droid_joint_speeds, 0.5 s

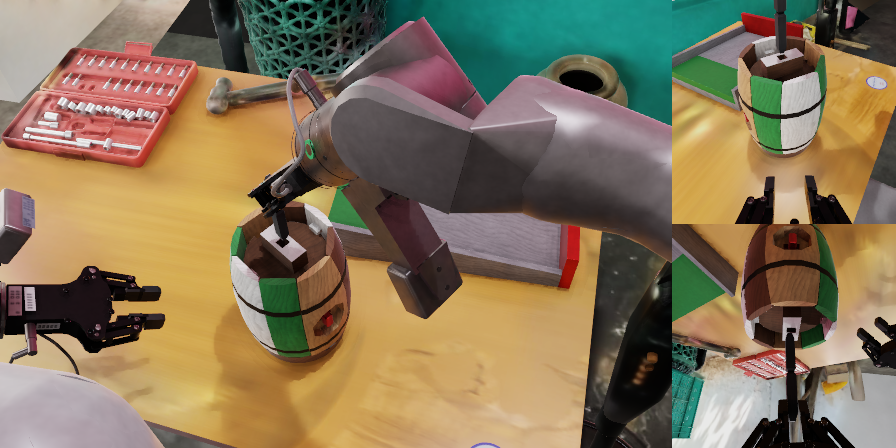R joints 74 54 -80 -121 -87 -54 18, 403 -36 263, 39 52 -76, -81 59 0, 9. L joints -69 73 122 -116 -52 -13 -2, 334 106 129, 41 -78 -47, -88 -47 0, 28. Camera 12 -202 725, 60 17 -78, 19 -98 -8

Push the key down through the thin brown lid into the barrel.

[0.09, 0.01, -0.15, 0.02, -0.05, 0.08, -0.09, 1.00, 0.00, 0.00, 0.00, 0.00, 0.00, 0.00, 0.00, 0.62]
